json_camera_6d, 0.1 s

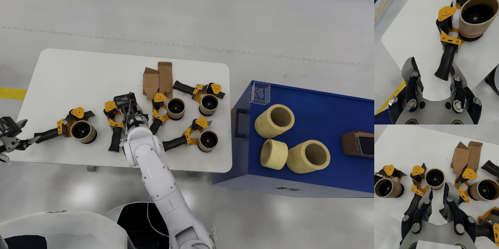R -208 -47 805, -32 -51 80, 94 -26 21, 25. L -614 23 818, 45 -42 79, 59 80 9, 68. Camera 934, 8 -34 -94
{"right": {"position": [-0.208, -0.047, 0.805], "rotation": [-0.102, -0.816, -0.569, 0.943, -0.262, 0.207], "gripper": 0.025}, "left": {"position": [-0.614, 0.023, 0.818], "rotation": [0.666, -0.426, -0.612, 0.594, 0.800, 0.089], "gripper": 0.068}}

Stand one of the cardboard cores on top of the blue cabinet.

{"right": {"position": [-0.247, -0.042, 0.807], "rotation": [-0.126, -0.831, -0.543, 0.934, -0.284, 0.218], "gripper": 0.024}, "left": {"position": [-0.616, 0.024, 0.821], "rotation": [0.718, -0.389, -0.577, 0.512, 0.857, 0.060], "gripper": 0.068}}
